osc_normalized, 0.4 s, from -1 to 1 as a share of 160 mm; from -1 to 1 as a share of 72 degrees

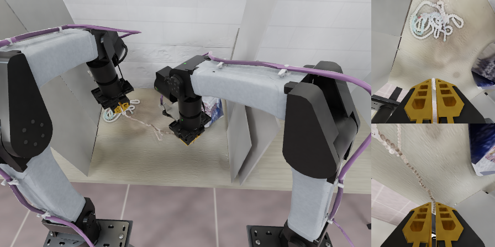R 254 5 91, 1 -4 -100, 70 -71 3, 3. L 341 231 123, 9 -1 -100, 62 -78 6, 3. Camera -70 17 583, 61 1 -79, 3 -100 2

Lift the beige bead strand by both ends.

[-0.050, -0.122, 0.070, 0.006, -0.008, 0.073, 1.00, -0.066, 0.039, 0.072, -0.003, -0.007, -0.037, 1.00]
